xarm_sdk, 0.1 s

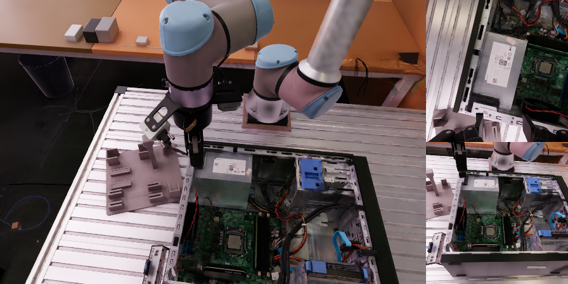R 369 -193 233, 0 0 -100, 98 21 0, 55. Camera 744 -117 756, -62 -6 -79, -10 100 0
arm.set_servo_cartesian([369.0, -193.0, 232.8, -179.8, 0.0, 102.0])
arm.set_gripper_position(536)

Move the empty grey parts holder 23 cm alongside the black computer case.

arm.set_servo_cartesian([328.8, -252.1, 229.4, -179.8, 0.0, 104.6])
arm.set_gripper_position(530)
